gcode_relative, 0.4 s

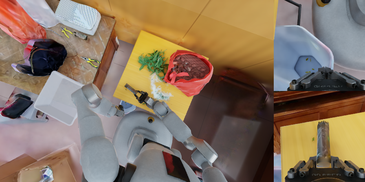R 305 226 38, 19 68 -70, 96 -28 -1, 28. L 126 268 -85, 2 -28 -96, -100 0 -2, 2. Camera 241 190 1271, 6 2 -100, 35 -93 0

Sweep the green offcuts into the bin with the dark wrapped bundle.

T1 G91 G1 X7.6 Y1.2 Z-0.5 A0.1 B0.0 C-1.3 S0.0
T2 G91 G1 X0.0 Y0.0 Z0.0 A0.0 B0.0 C0.0 S0.0
